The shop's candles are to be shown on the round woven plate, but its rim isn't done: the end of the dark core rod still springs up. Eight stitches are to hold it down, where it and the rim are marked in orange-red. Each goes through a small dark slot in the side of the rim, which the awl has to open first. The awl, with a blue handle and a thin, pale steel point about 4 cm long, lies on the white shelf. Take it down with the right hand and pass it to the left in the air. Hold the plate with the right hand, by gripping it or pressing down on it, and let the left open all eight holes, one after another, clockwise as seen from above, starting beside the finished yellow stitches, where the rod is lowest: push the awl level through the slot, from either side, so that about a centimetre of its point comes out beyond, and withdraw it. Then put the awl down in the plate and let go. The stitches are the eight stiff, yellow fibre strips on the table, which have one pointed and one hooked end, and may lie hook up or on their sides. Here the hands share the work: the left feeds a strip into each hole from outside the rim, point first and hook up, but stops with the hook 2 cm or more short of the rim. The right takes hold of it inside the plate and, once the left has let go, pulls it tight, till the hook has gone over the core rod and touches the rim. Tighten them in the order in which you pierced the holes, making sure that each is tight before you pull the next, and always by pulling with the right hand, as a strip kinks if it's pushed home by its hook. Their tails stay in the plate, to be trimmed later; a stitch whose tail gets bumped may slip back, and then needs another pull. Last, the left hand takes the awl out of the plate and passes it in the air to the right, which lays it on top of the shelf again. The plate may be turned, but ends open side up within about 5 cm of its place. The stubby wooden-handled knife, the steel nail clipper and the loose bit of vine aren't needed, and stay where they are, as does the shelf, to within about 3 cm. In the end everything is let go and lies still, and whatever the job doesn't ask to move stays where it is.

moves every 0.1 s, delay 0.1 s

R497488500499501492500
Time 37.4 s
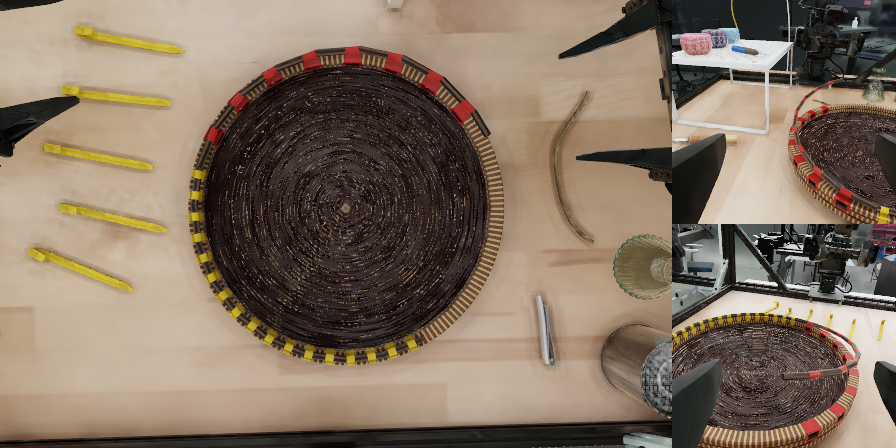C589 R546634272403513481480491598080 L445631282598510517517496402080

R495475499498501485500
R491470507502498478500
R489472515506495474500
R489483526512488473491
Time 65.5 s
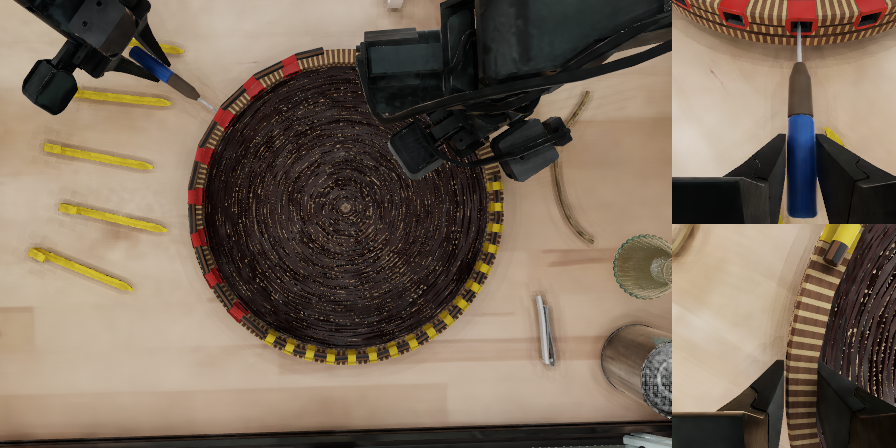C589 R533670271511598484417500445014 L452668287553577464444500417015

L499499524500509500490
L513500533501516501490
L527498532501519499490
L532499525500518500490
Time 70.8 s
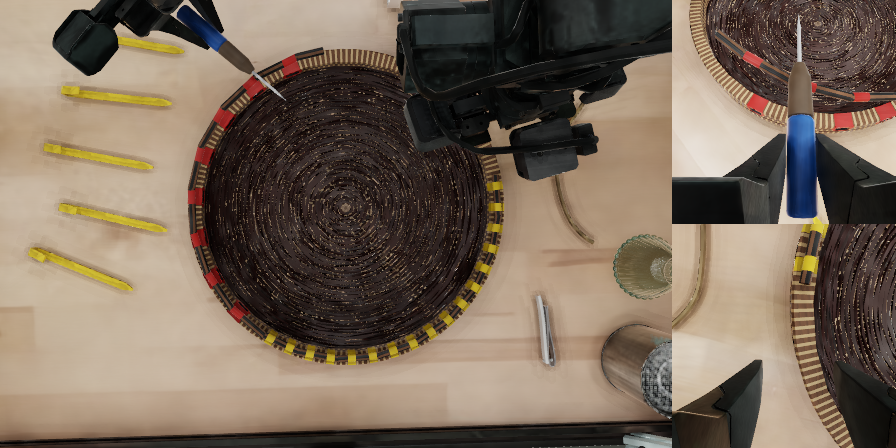C589 R537658270500598478402496483037 L475646283551578463441501419015

R511495494494534504500 L543500458499484499490
R510493495494535504500 L543502458499485500490
R511493495494538504500 L541507460500485500490
R512494494493539504500 L539512462500486499490
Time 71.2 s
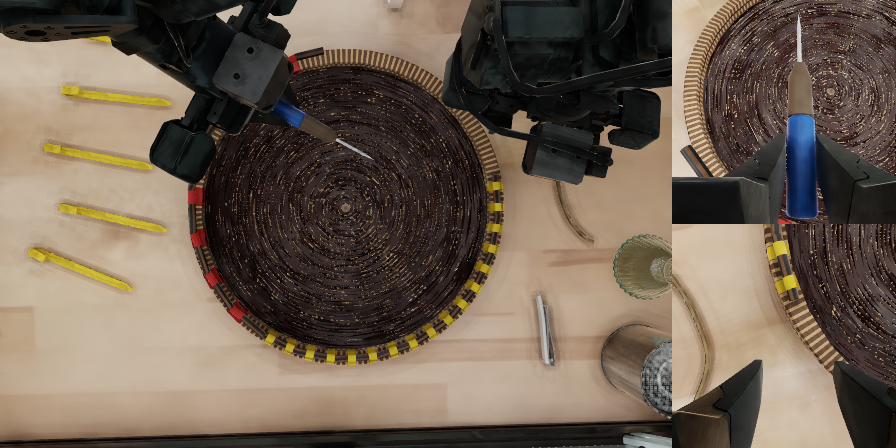C589 R541656268482595475406491532037 L492647266557578475460500409015

R512494494493540505496 L537521465499487499490
R513494495493540504500 L535526467499488499490
R512493496494539504500 L530530471499489500490
R512493496494538504500 L528530474500490500490
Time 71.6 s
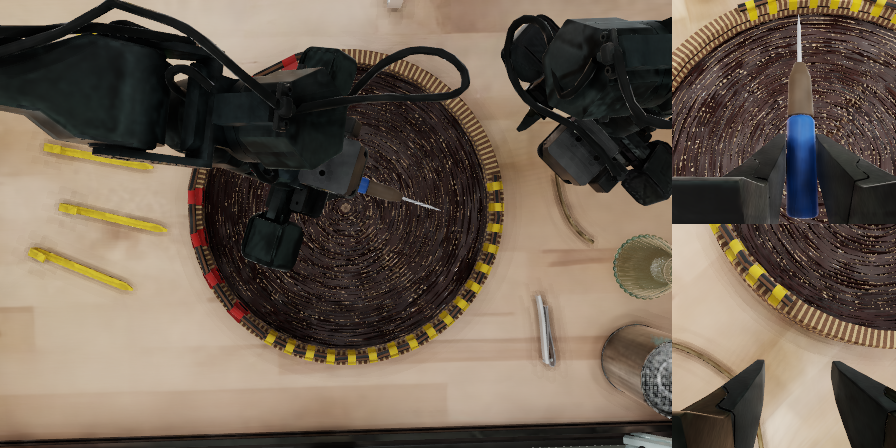C589 R545655267467593482433490573034 L504656254561578484474500404015

R511494496494535504500 L518532484500493500490
R512495496494534504500 L509534492500496500490
R511494496494534504500 L503527498
R512494496494535504500 L502518499
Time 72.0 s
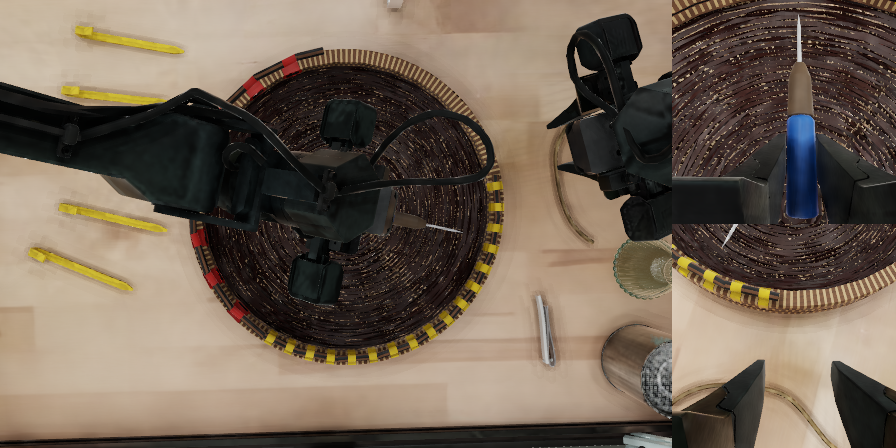C589 R551652265455589497482494598034 L510671249562578489482501402015

R510495497495530503500 L501509500
R508497498496524503500 L500507500
R504497499498512502500 L500503501
R501498499499503501500
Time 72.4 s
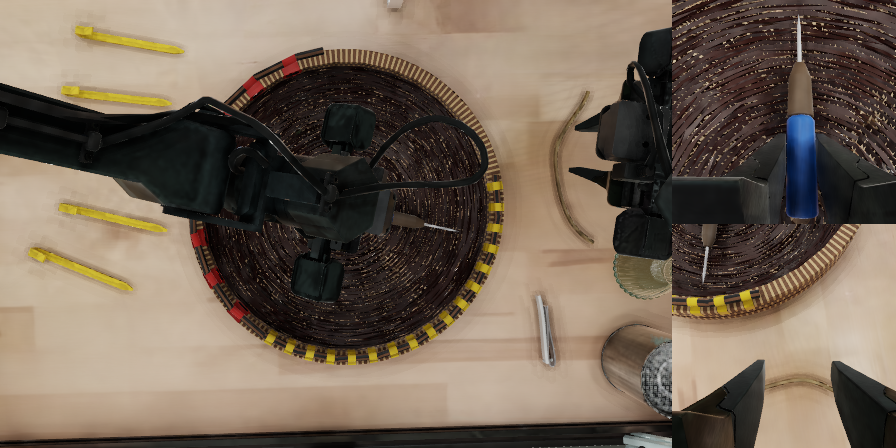C589 R554651265452588508514498599034 L510674249562578489482501402015

L500500500500500500518
L500499500500500500518
L500499500500500500515
L500499500
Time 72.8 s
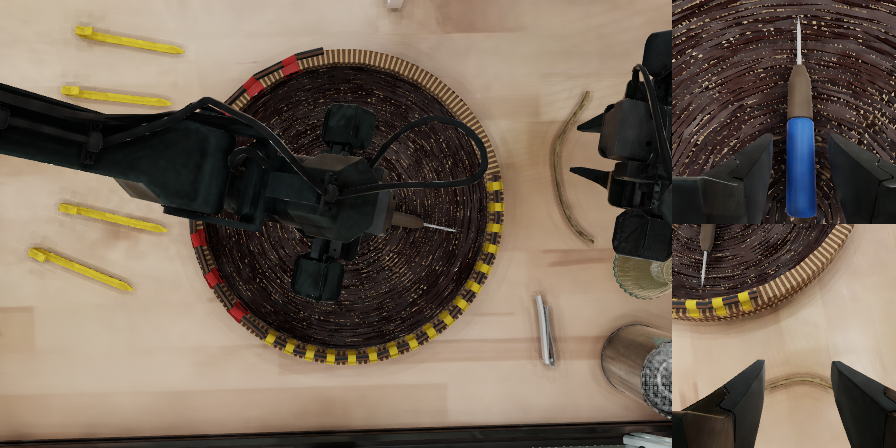C589 R554651265452587509515499599034 L510674249562578489482501402031

L500489500
L499482500
R487500495500495501500 L495469500
R474501490500490502500 L490463499
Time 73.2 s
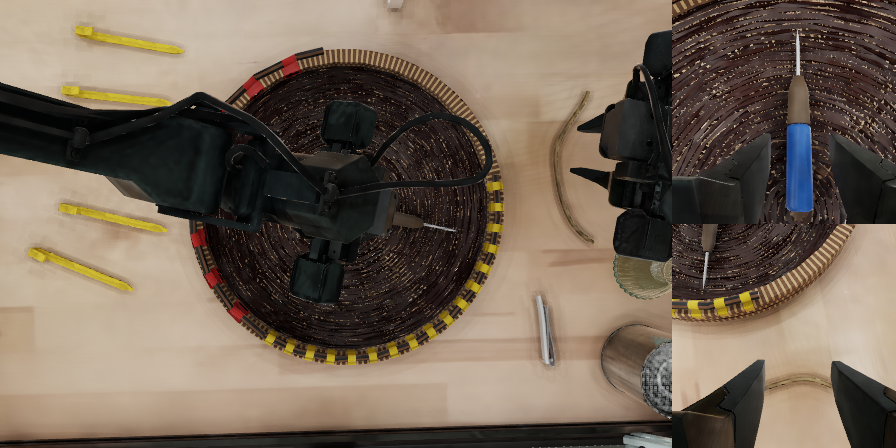C589 R553651264452587508514499599034 L509667249562578489482501402031

R459502484499484503494 L473466497500502500500
R450503481499481504494 L460469496500503500500
R444503479499479505495 L451475495500503500500
R443504476499477505500 L450476494500503500500
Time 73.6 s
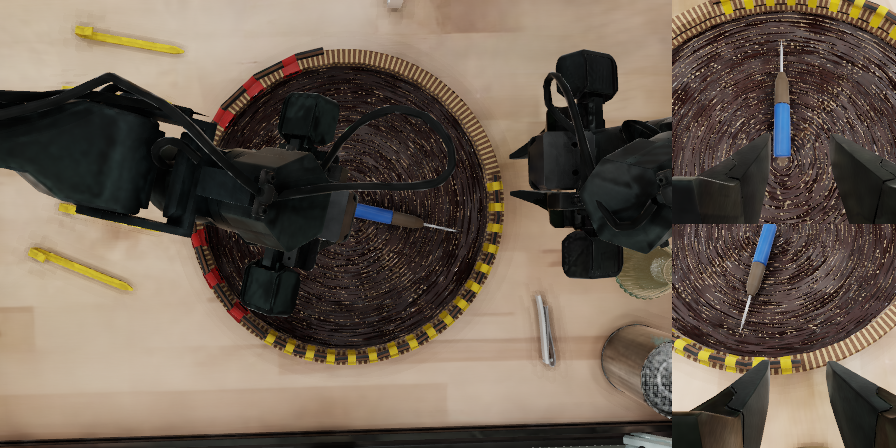C589 R536652258448585495493501600029 L498655247562578487479501402031

R441504476500476504500 L448482494500503500500
R438503475500476505500 L446485494500503500500
R439502476499477505500 L442492493500504500500
R441503476499477505500 L440496493500504501500
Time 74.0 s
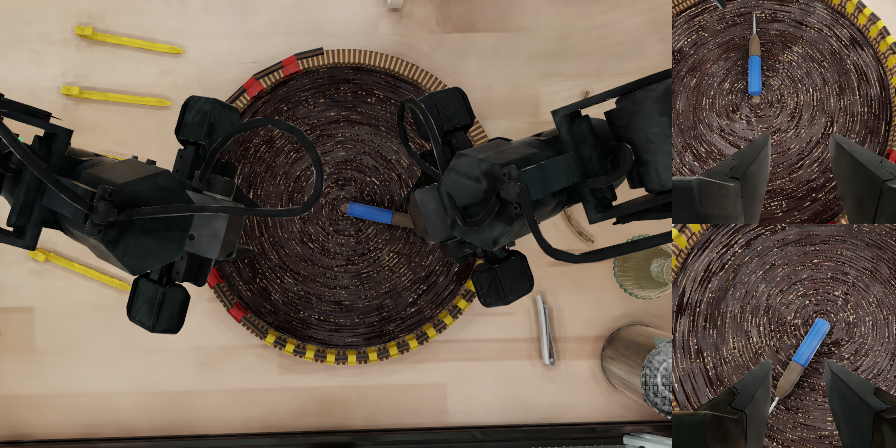C589 R512654248447582477461500592027 L477647244562577484474501403031

R445503478499478504495 L440503494500503501500
R447503479499479504495 L442507494500503500500
R453507480500483504500 L444513494499503500500
R458513480500486503500 L446518494499503500500
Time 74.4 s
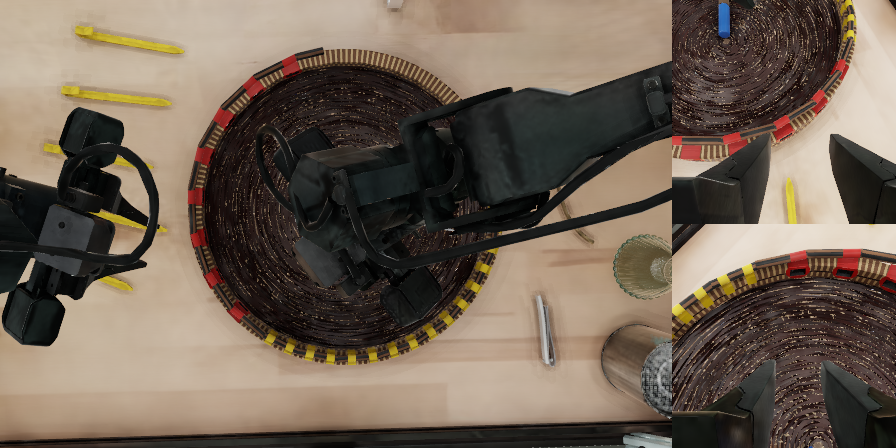C589 R488656237453578459434499575023 L451648241560577481469501405031

R474517484500492501500 L449525494500503500500
R486518488 L451529495500503500500
R495511495 L453533495
R498503498 L455535495500502500500
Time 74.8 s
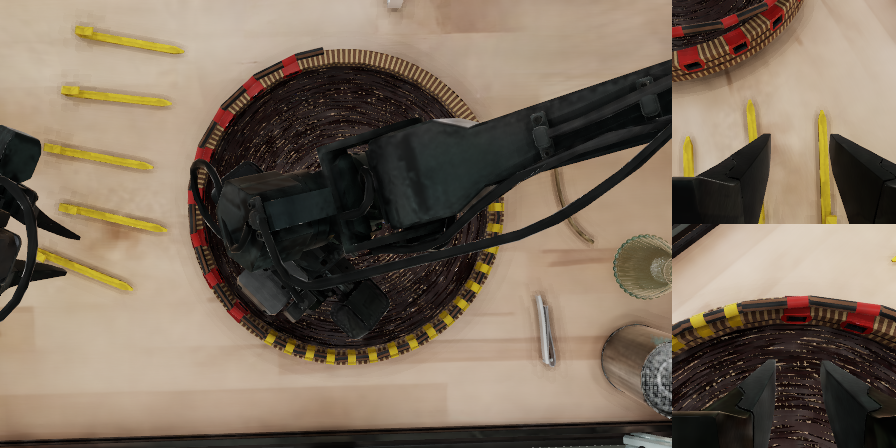C589 R480662232455578456429498570023 L430659238559578478465501406031

L473528497
L489521499
L498510499
L499504500
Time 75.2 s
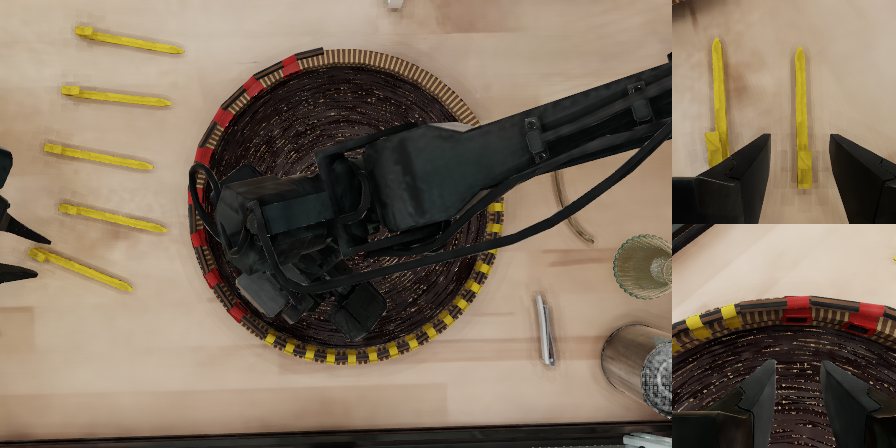C589 R480662232455578456429498570023 L423668237560577478464501407031

hold
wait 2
L503507498
L506513495
L505516496499499500492
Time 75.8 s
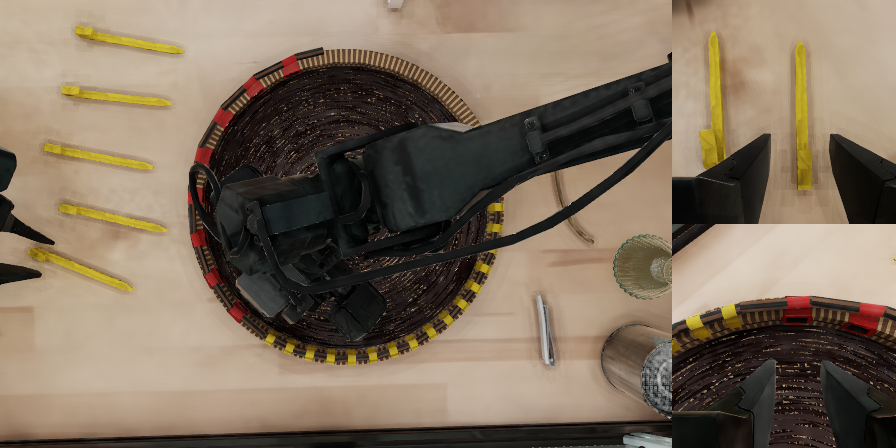C589 R480662232455578456429498570023 L424670237560577478465501407031

L502516499499500500492
L500512500500500500487
L499508500500500500492
L499503500500500500495
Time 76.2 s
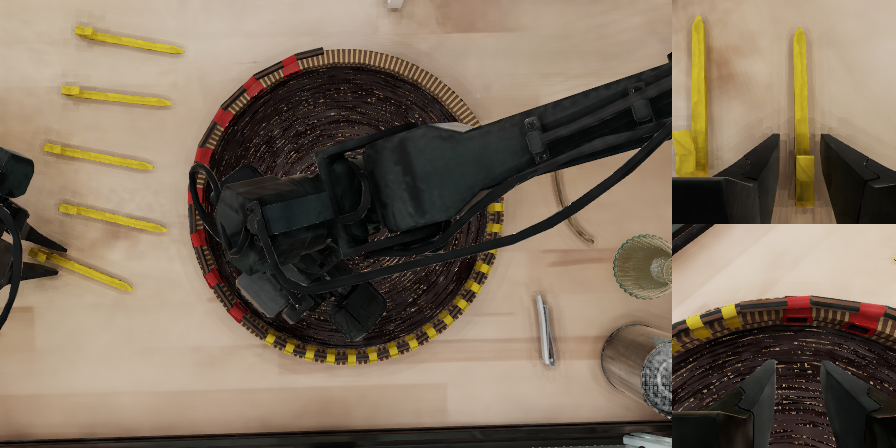C589 R480662232455578456429498570023 L425675236560577478464501407017

hold
L500500500500500500483
L500500500500500500484
L500500500500500500493
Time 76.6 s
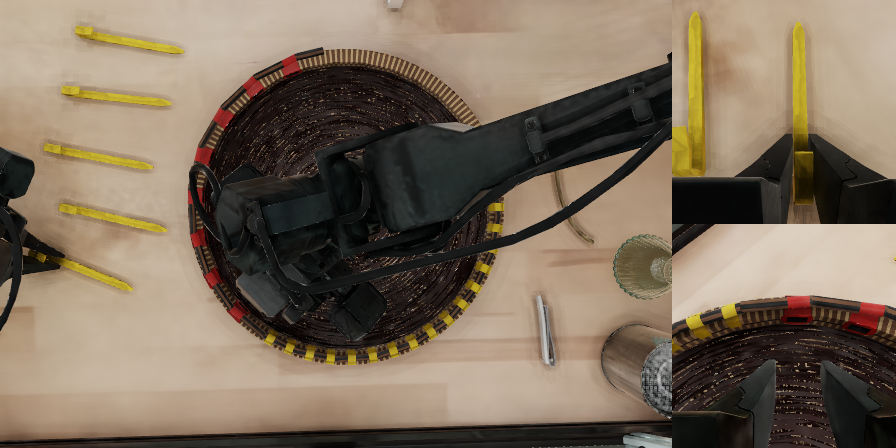C589 R480662232455578456429498570023 L425676236560577478464501407007

L500500500500500500493
L500500500500500500493
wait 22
R497503497 L500490500
R495507495 L500481500
R493510493 L506475493500493501493
R492512492500501499500 L512474486500486501493
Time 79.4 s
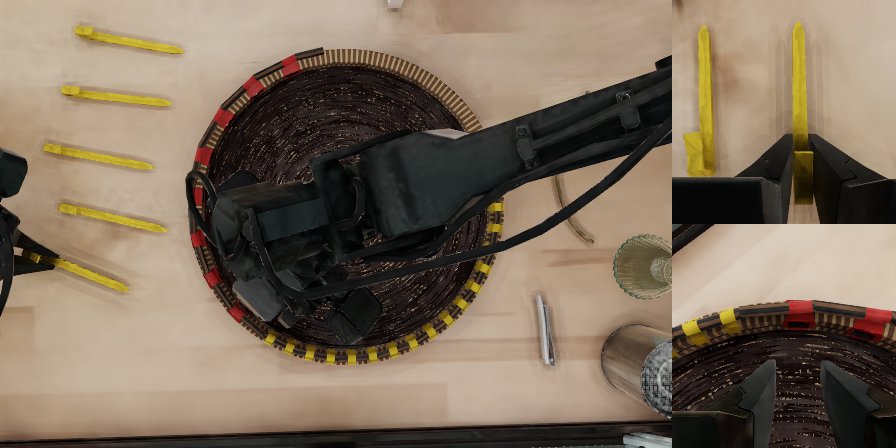C589 R479664231455578456429498570023 L425671236560577479466501406007

R492510492 L522482473499474500493
R492506493 L529493465500465500493
R494503496 L534497458499458500493
R495501497 L536497456499456500494
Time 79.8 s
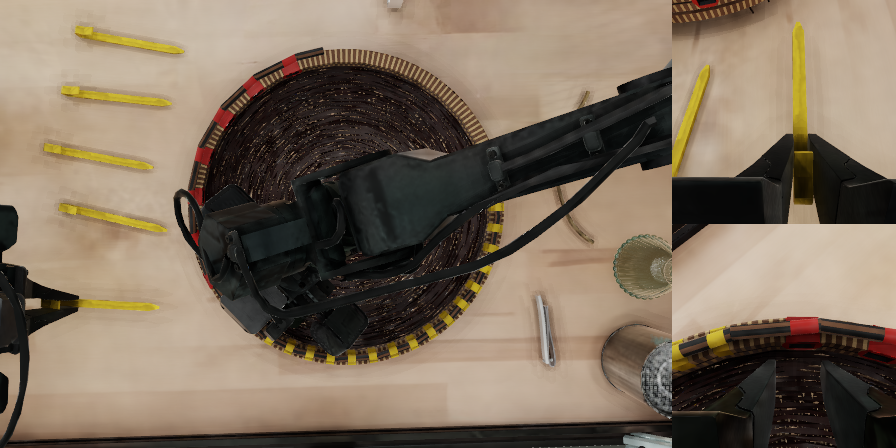C589 R476667228455578456429499571023 L435665224563577503504500400007

R497501498 L535496457499458500494
R498500498 L533496459499460500494
L529498470499467500494
L526500481500474500494
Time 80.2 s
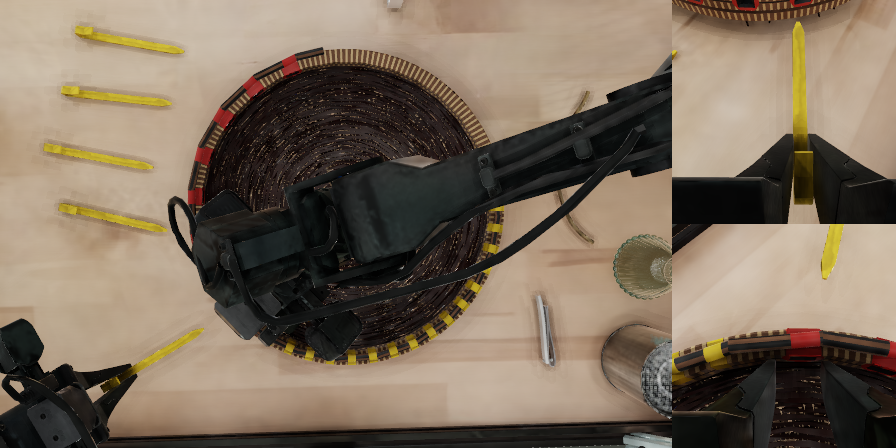C589 R475668227455578456429499571023 L448664208552577537558500418007

L520504495500487500494
L514506505500496500494
L507505506
L502501501
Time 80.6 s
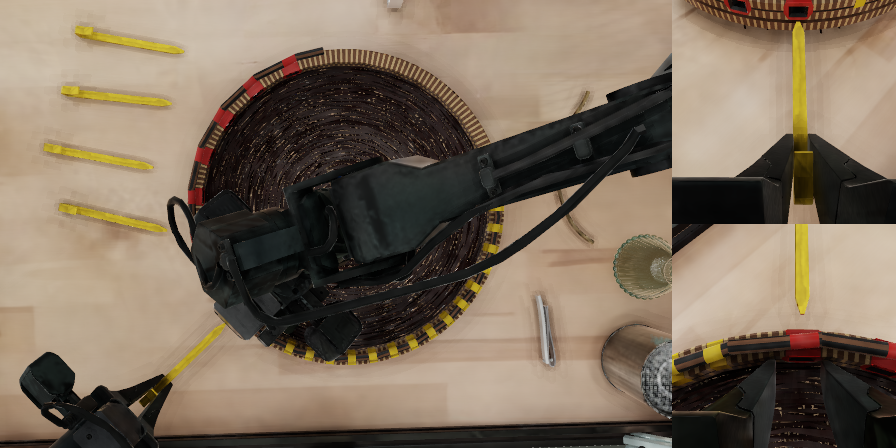C589 R475668227455578456429499571023 L455666207545577545571500429007

hold
hold
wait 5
L503500503500499501494
R500500500 L506500507
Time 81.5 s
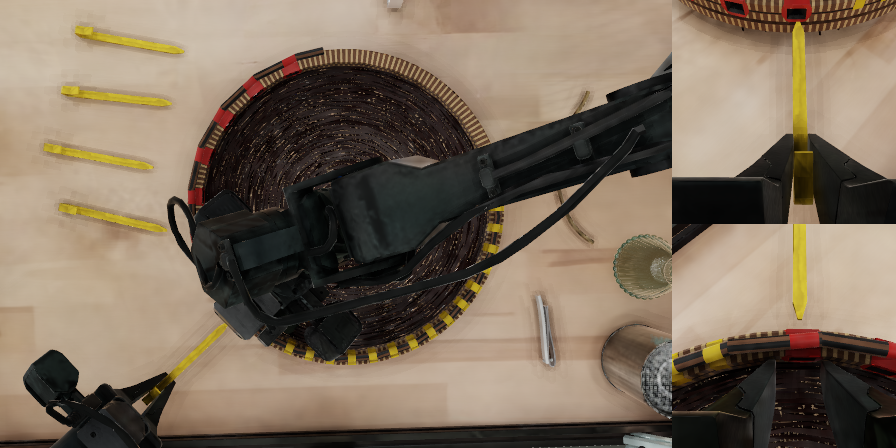C589 R475668227455578456429499571023 L455666207545577546571501430007

L509501509
L509501511
L514500512
L517500516
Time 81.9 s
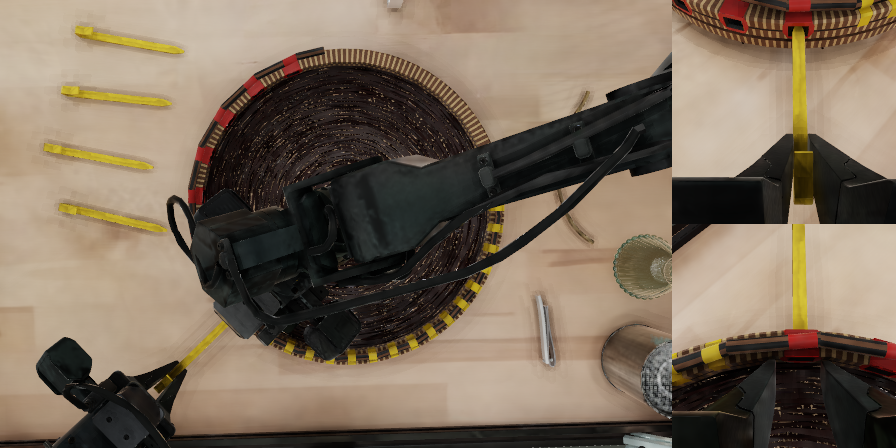C589 R475668227455578457429499571023 L459667211544578546571501430007

L520500518
L519500519
L515500515
L512500512
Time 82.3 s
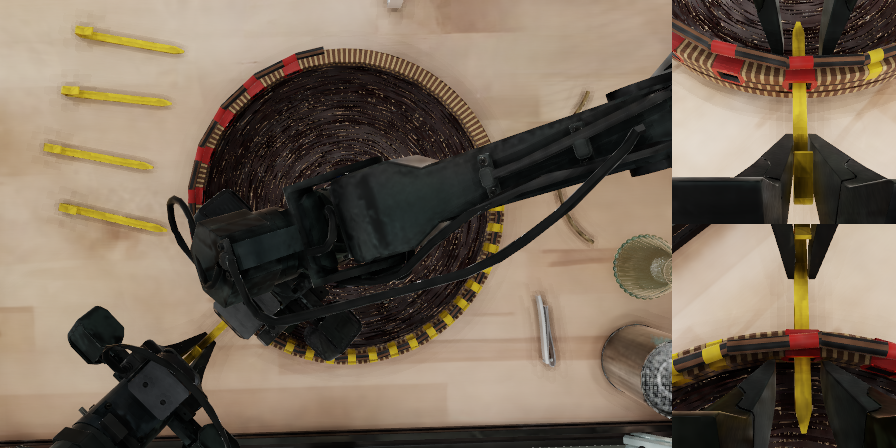C589 R475668227455578457429499571023 L467666219543578546571502430007

R500501500500500500491 L506500506
R500501501500500500491 L501501502
R501500500500500500481 L500500499
R500500501500500500486
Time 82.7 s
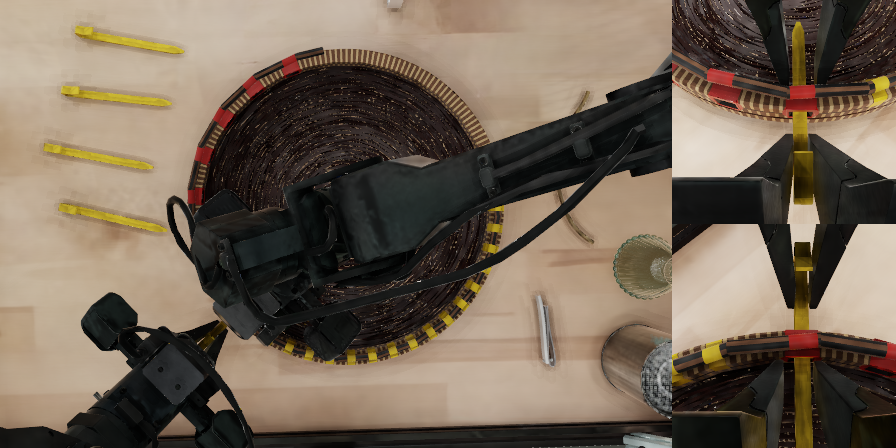C589 R475668227455578457429499571008 L468666220544578546571501430007

R500500500500500500493
R500500501500500500494
R500500501500500500494
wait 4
L500500501500500500519
L500499499500500500519
L500497500500500500515
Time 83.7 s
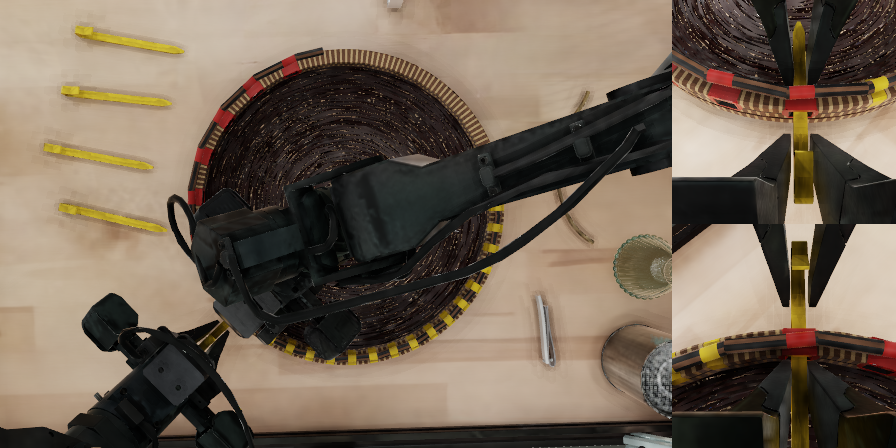C589 R475668227455578457429499571007 L468666220544578546571501430023

L500495500
R503501503 L501489501
R506500506 L501484501500500499500
R510501509 L505485505
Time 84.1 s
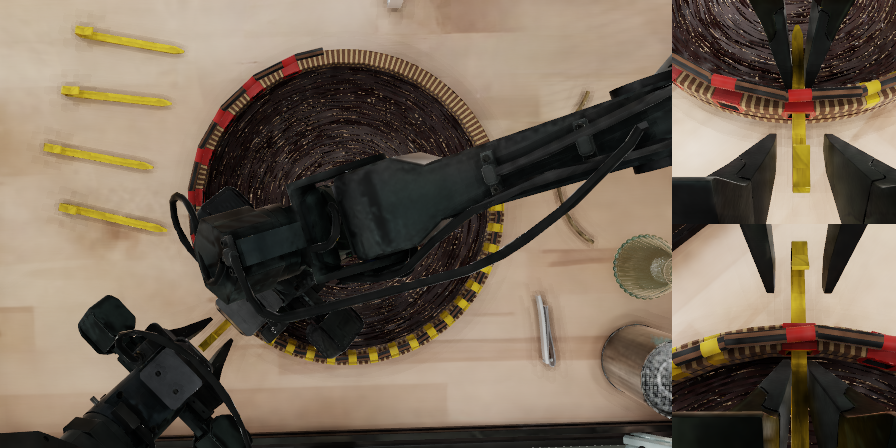C589 R476668228455578457429499571007 L468663220544578545571501430024

R511501511 L510488509
R510500509 L514495513
R507499506 L514499514
R503499503 L510506510
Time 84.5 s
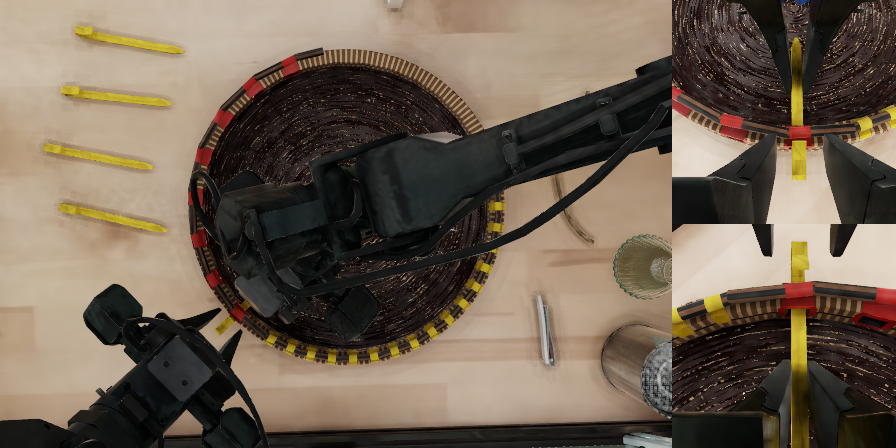C589 R480668232455578456430499571007 L473660224544577546571501430024

R500500501 L505510505
L501510501
L500508500
R503500503 L501504501
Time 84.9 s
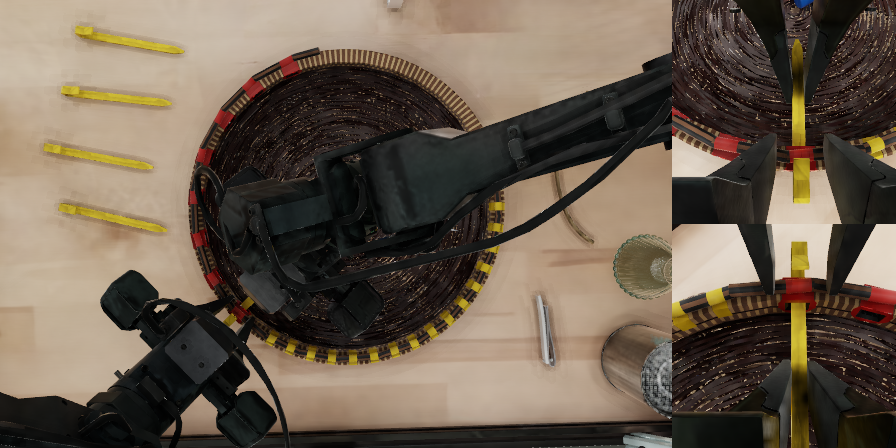C589 R480668232455578456429499571007 L474663225544577545571500430024

R506501506 L500503501
R508501507 L499502501
R508501508 L499502501
R506500505 L499502501
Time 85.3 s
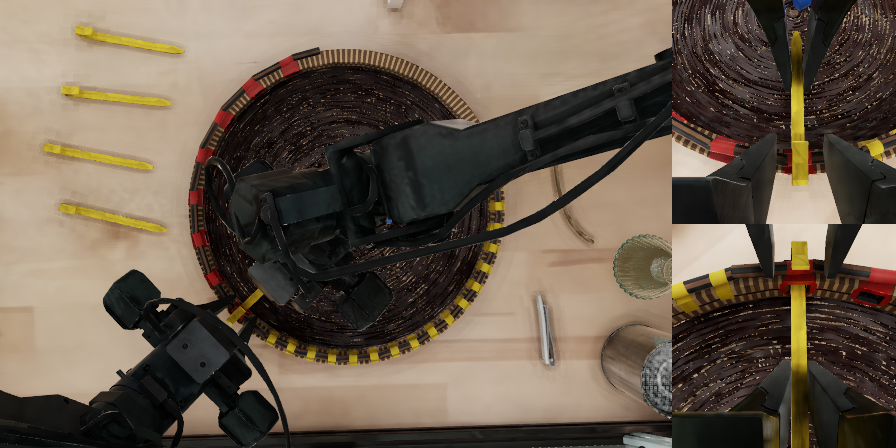C589 R483668234455578456429499571007 L475663226545577546571500430024

R503501502
R502500501500500500514 L499502499
R501500501500500500508
R501500501500500499505 L496493497
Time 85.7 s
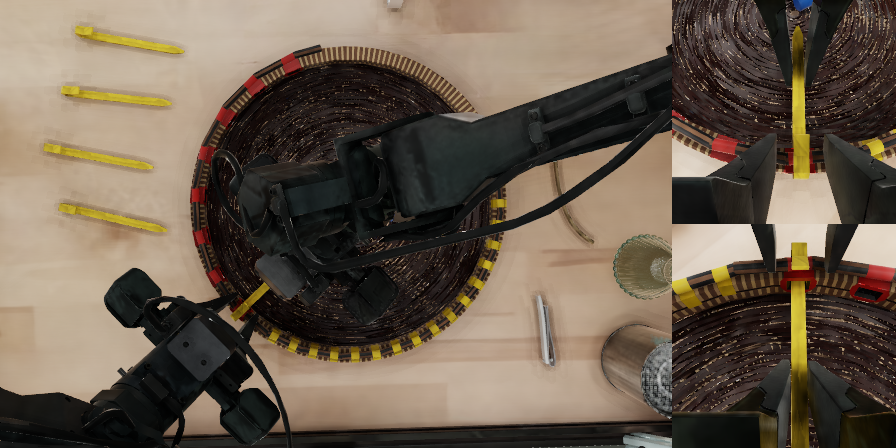C589 R484668235455578456429499571012 L475663226545576546572500430024

R500499500 L494485495
R500491500 L483485489500503500500
R500486501 L473487485500505499500
R495485502500505500500 L465497503500516498500
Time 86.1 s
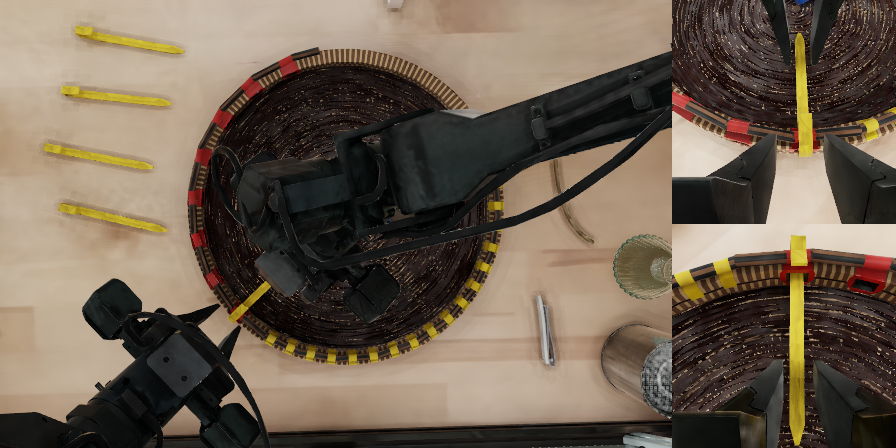C589 R484666236456578456430500571015 L469660222545578545569502428024

R491488503500510500500 L463504524500526499500
R486494505500515500504 L461509537501534499500
R483499506500517500500 L459507537500536499500
R485501506499514500505 L458508538501536499500
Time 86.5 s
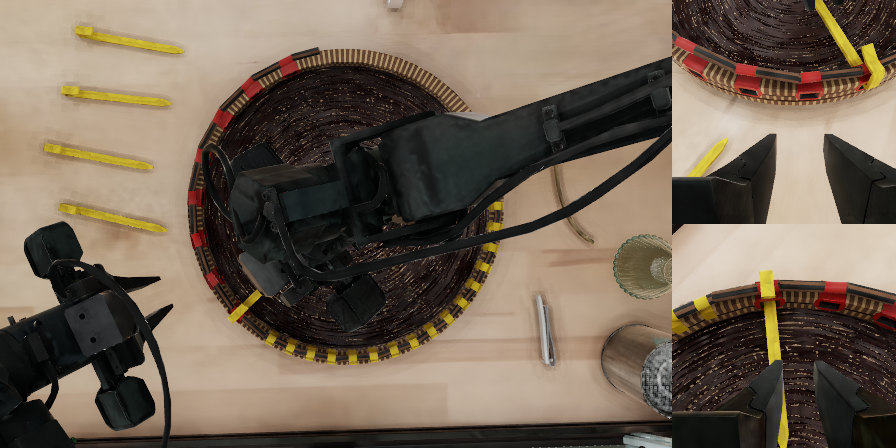C589 R479662237448578465443499582018 L451661233559578521532501405024

R489501504499511500500 L459507538501536499500
R494501502500506500500 L462508535501533499505
R498500501 L464510533500531499505
L479512519500519499500
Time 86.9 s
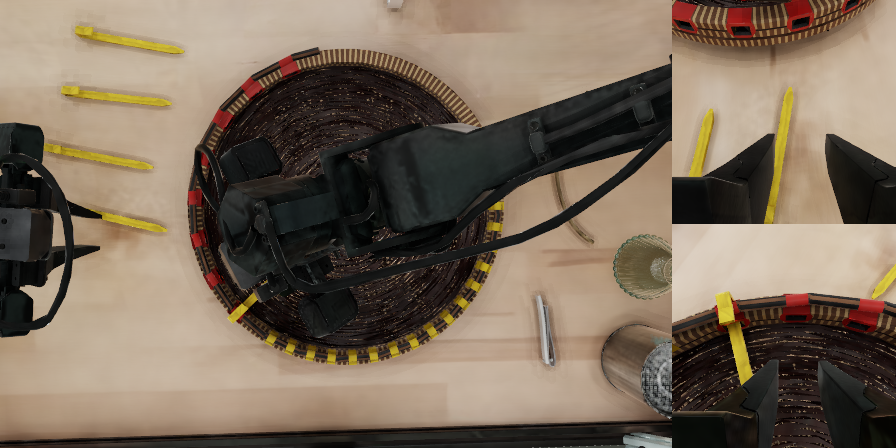C589 R476663239445578471452499588020 L435665248563578492486501401029

L492514507500507499500
L501505501
hold
L501498500
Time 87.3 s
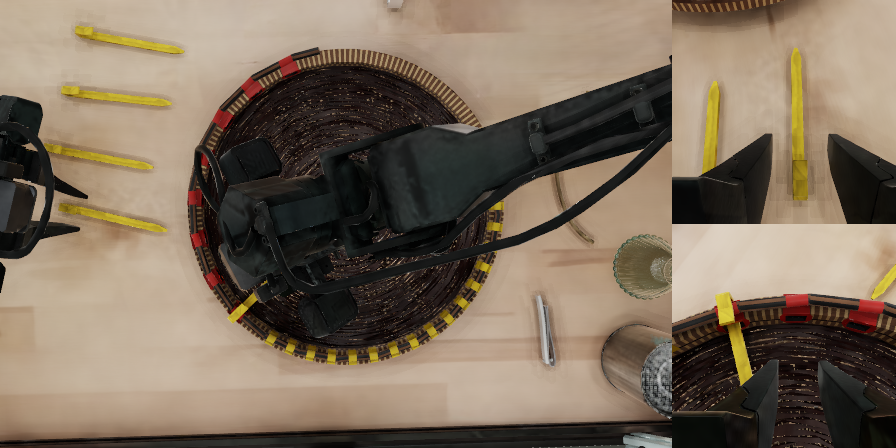C589 R476663239445578471452499588020 L433668249562578487479501402029

L501498499
L502498500
hold
hold
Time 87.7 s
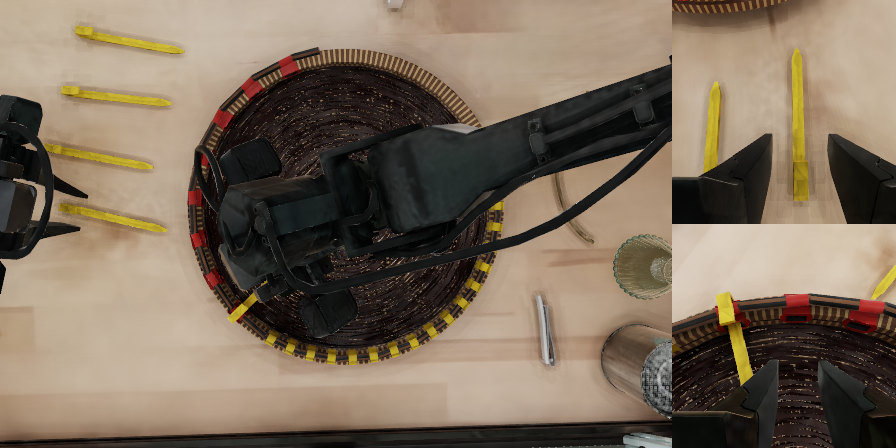C589 R476663238445578471452499588020 L433668250562577488480501402029

hold
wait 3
L499508499
L499516499
L499518499500500500493
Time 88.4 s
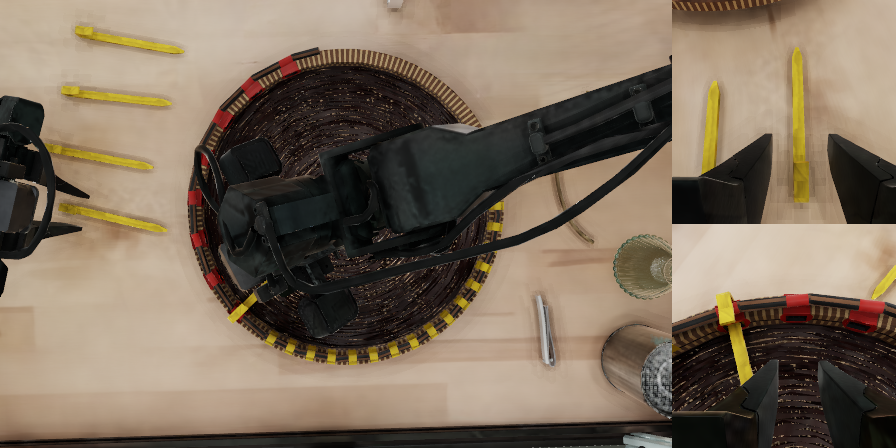C589 R476663238445578471452499588020 L433671249562577487479501402029

L500515500500500500493
L500509500499500500489
L500506500500500500492
L500503500500500500479
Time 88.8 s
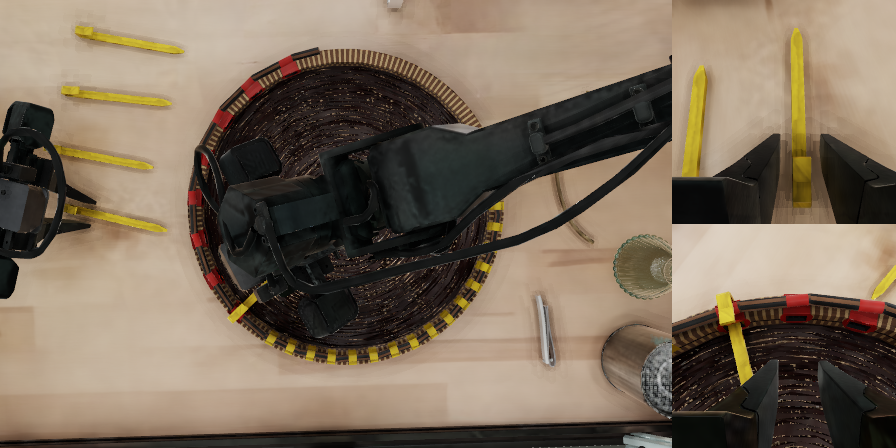C589 R476663238445578471452499588020 L433675249562577487479500402017

L500501500500500500483
L500500501500499500494
L500500500500499500494
L500500500500500500494
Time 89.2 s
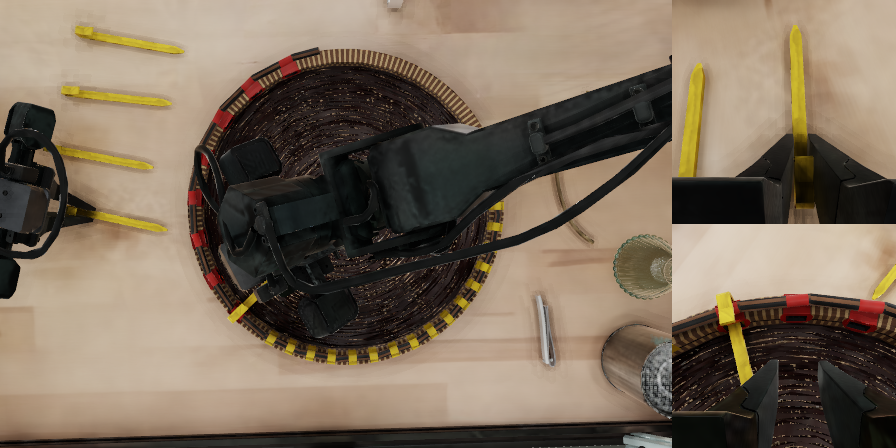C589 R476663238445578471452499588020 L433675249562577487479500402007

hold
hold
hold
hold
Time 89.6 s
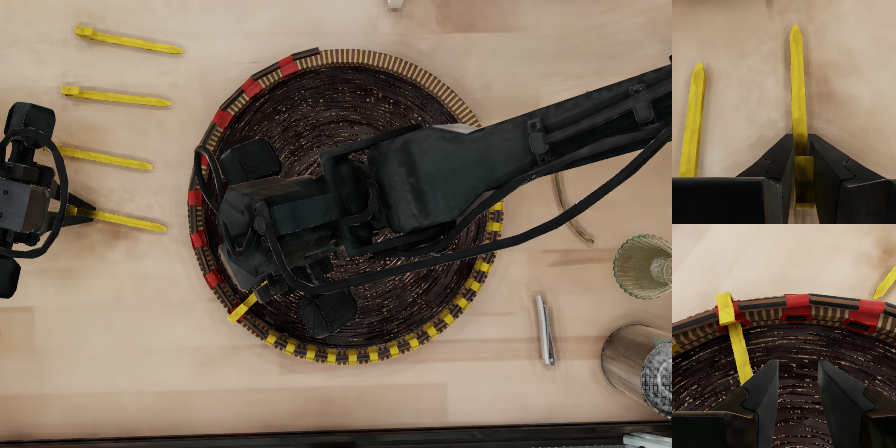C589 R476663238445578471452499588020 L433675249562577487479500402007

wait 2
R497502498 L500491500
R495507496 L499483500
R491508495 L502475492500495500494
R488510494 L504472484500490500494
R488508495 L509480467499478499494
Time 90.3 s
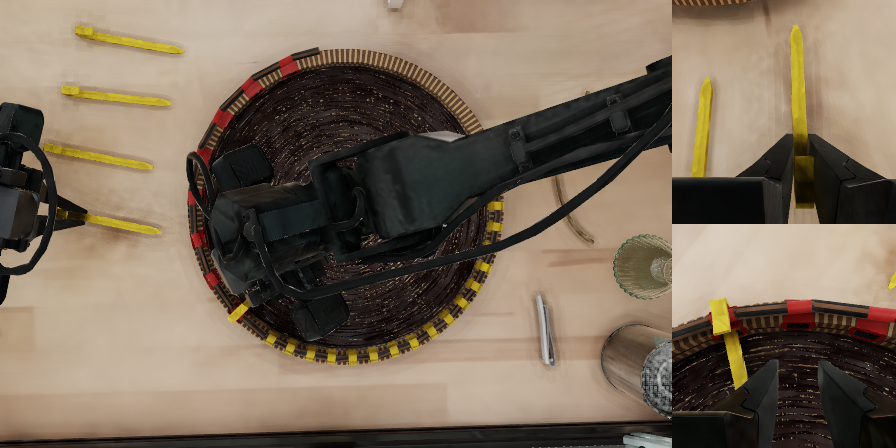C589 R473665237445578470451499587020 L433668247562578490483501402007

R490506496 L512491453498468500494
R492502497 L514495444498463499494
R495500497 L515495444499462499494
R496500498 L515499459500471500494
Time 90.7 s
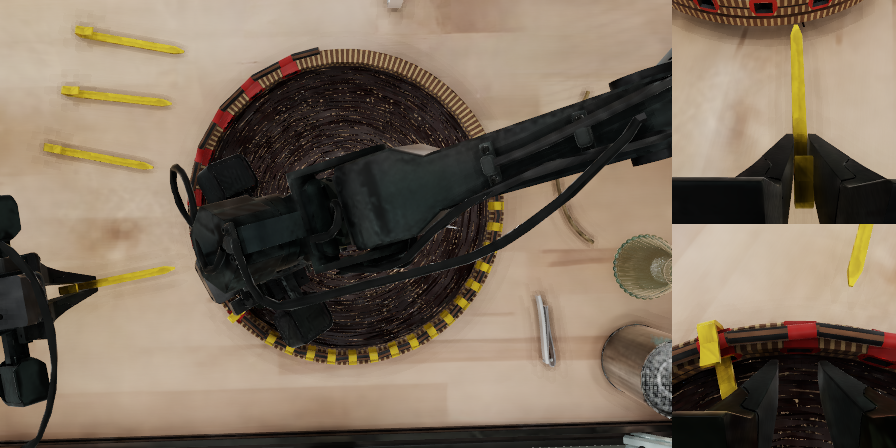C589 R470668235445578470451499587020 L438665229561577517526500403007

R498501499 L517501473499479500494
L516504490500490500494
L514504500
L507504504
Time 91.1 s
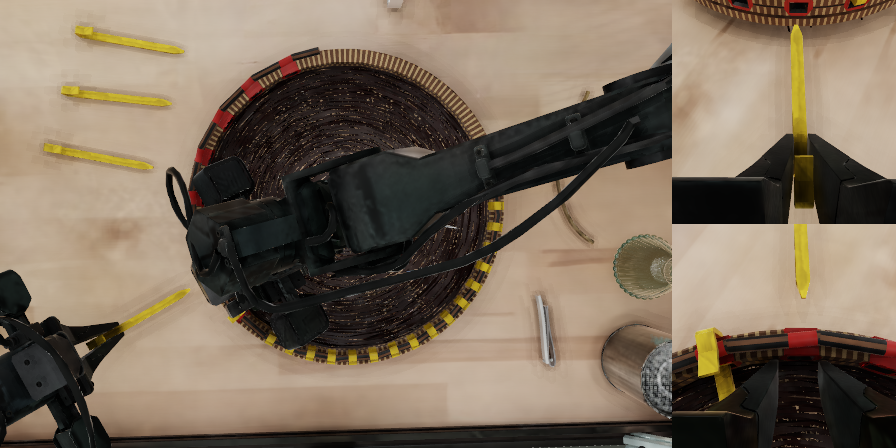C589 R469668235445578470451499587020 L445666220555577532550500413007

L502501501
hold
hold
hold
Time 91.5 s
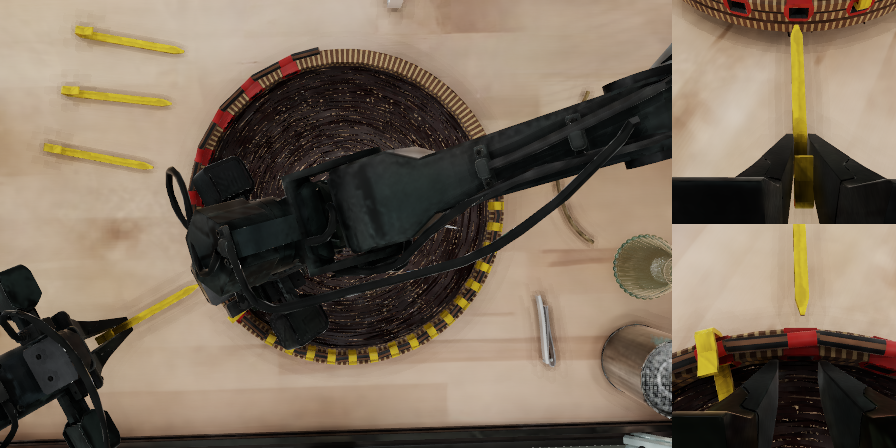C589 R469668235445578470451499587020 L445666221555577532550501413007

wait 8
L505500502500501500494
R499500500 L509500505501502501494
L512500507
L513500507
L517500509
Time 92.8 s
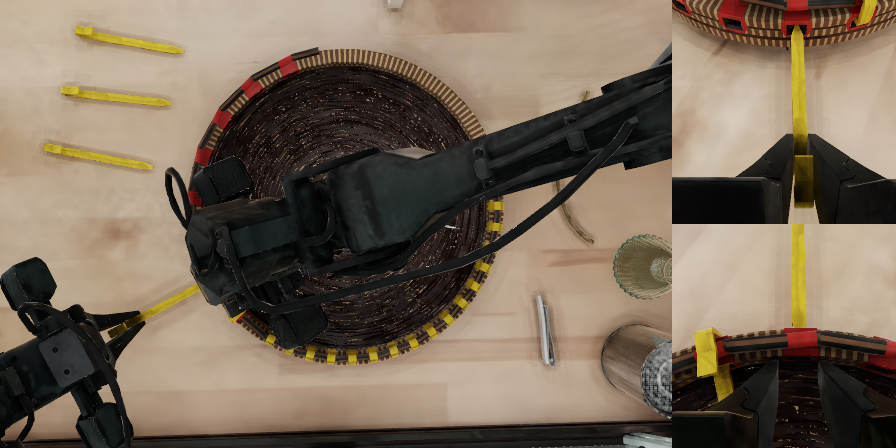C589 R469668235445578470451499587020 L449666223555577532548502412007

L520499511
L523499513
L523500513
L519500510
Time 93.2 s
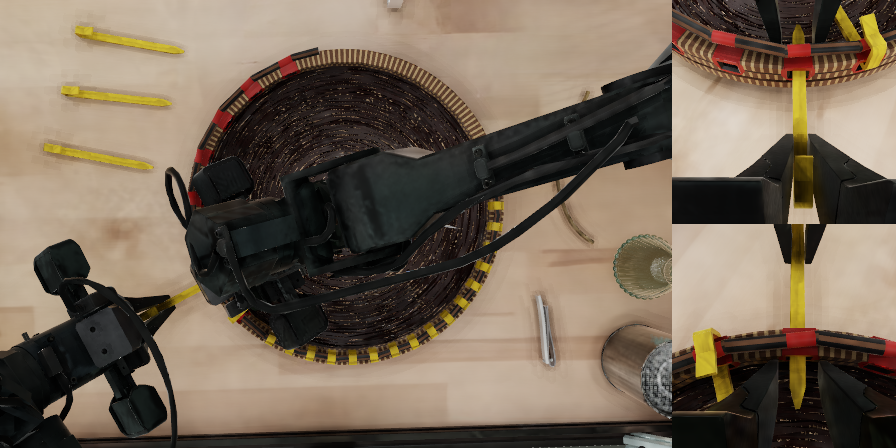C589 R469668235445578470451499587020 L458666228555577532548501412007

L515500508500500499494
R501500500500499500492 L507499503
R501499500500499500492 L502500502
R501500501500500500482
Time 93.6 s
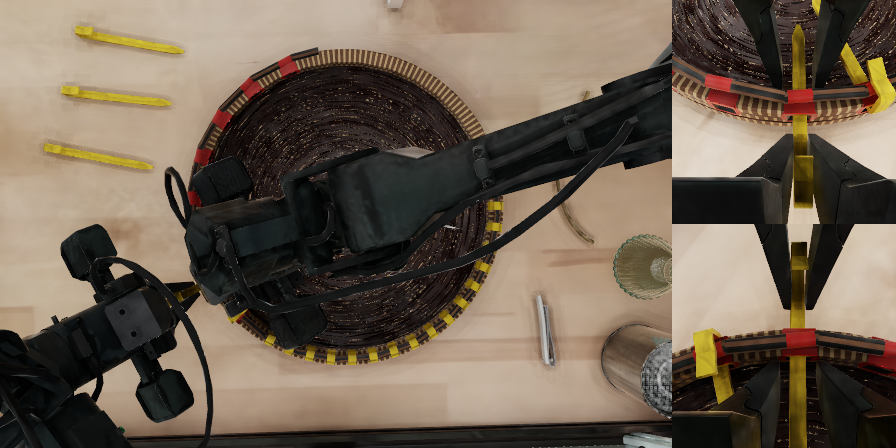C589 R469668235445578470451499587016 L462666230556577531548501413007

R501500501500500500486
R501500500500500500494
R501500499500500500494
R501501500500500500494
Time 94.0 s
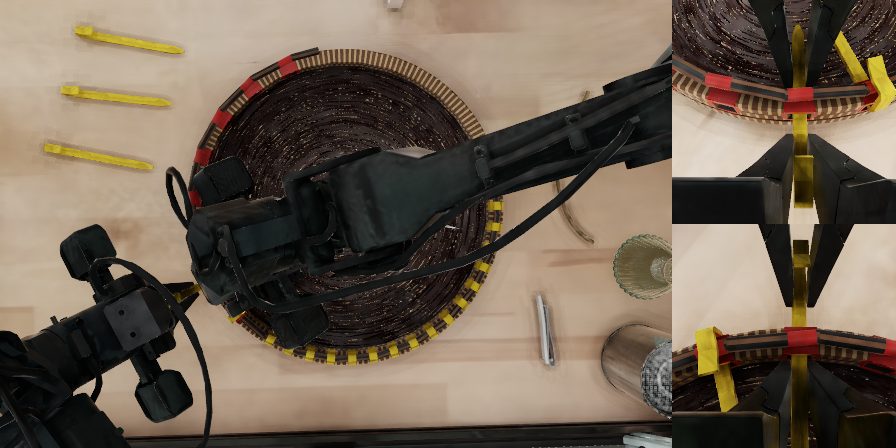C589 R469668235445578470451499587007 L462666230556577532548501412007

hold
hold
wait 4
L500500500500500500520
L500499500500500500520
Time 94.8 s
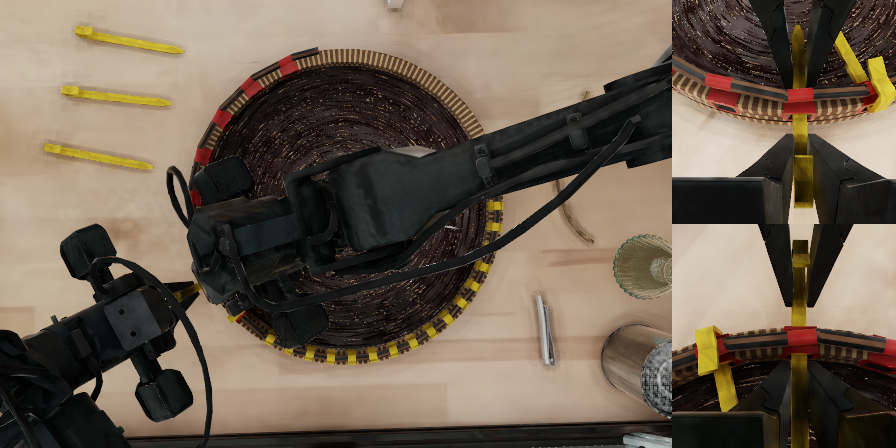C589 R469668235445578470451499587007 L462666230556577532548501413009

L500497500500500500516
L500496499
R503501503 L500489500
R507502505 L501484501500498500500
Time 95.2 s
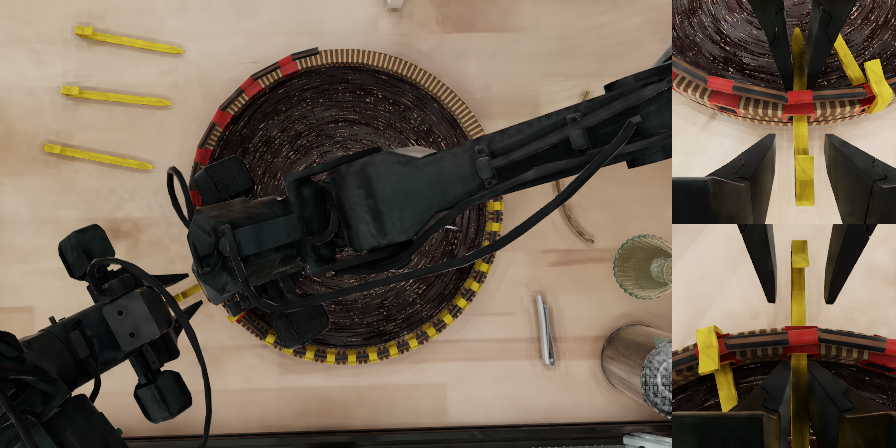C589 R470668235445578470451499587007 L462664230556577532548501412025

R512501506 L506484504
R515500508 L511488506
R512500506 L515495508
R508500504 L516500507
